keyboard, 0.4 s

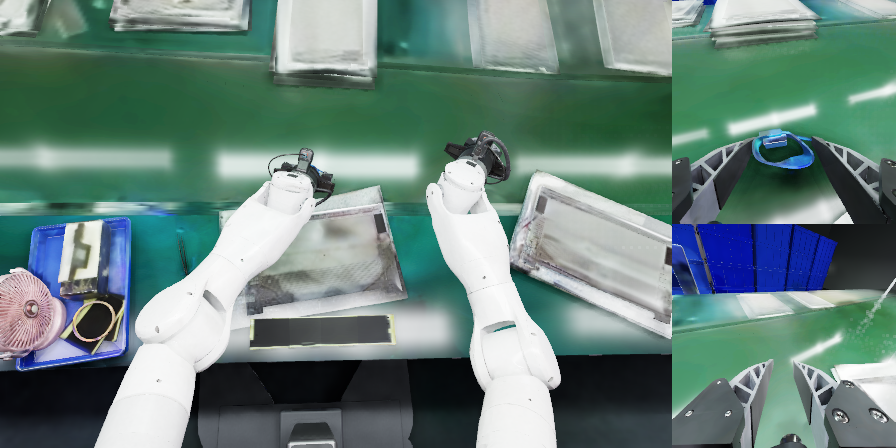R 400 797 526, 52 42 74, 84 -11 -53, 24. L -13 915 510, 18 72 67, 97 0 -26, 67. Camera 933, 5 93 37, 100 -6 0

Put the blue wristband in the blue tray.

L> r14 x49
